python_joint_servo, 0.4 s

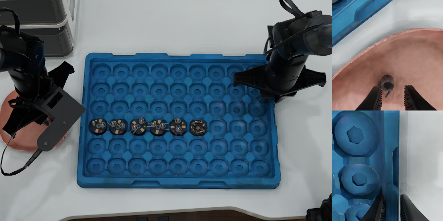R joints 10 106 -44 -3 31 20, 271 -249 30, 1 0 -100, -9 -100 0, 12. L joints -25 110 -51 3 39 102, 258 178 37, -1 0 -100, -76 65 1, 18. Camera -160 -11 970, 40 -3 -91, -8 -100 0
right.servo_j([0.166, 1.855, -0.776, -0.057, 0.546, 0.349])
right.gripper.move(0.012)
left.servo_j([-0.429, 1.921, -0.898, 0.048, 0.676, 1.784])
left.gripper.move(0.018)

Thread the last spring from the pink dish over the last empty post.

right.gripper.move(0.000)
left.servo_j([-0.421, 1.955, -0.881, 0.049, 0.606, 1.746])
left.gripper.move(0.017)
